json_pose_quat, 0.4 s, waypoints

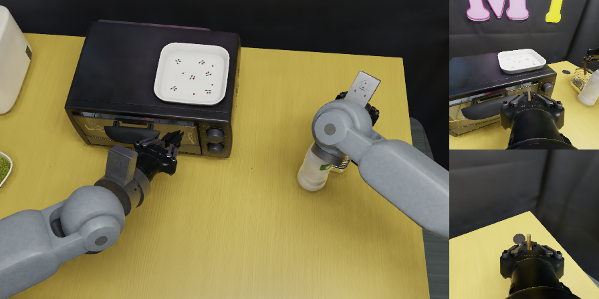R 668 -287 130, 63 -35 -70, -48 -88 0, 11. L 540 102 165, 81 -32 -49, -36 -93 0, 7. Camera 94 -28 995, 45 4 -89, 8 -100 0
{"right": {"position": [0.668, -0.287, 0.130], "rotation": [0.097, 0.892, -0.230, 0.377], "gripper": 0.011}, "left": {"position": [0.540, 0.102, 0.165], "rotation": [0.095, 0.849, -0.159, 0.495], "gripper": 0.007}}

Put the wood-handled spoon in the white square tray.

{"right": {"position": [0.687, -0.298, 0.197], "rotation": [0.098, 0.892, -0.229, 0.378], "gripper": 0.000}, "left": {"position": [0.551, 0.103, 0.162], "rotation": [0.093, 0.851, -0.159, 0.491]}}
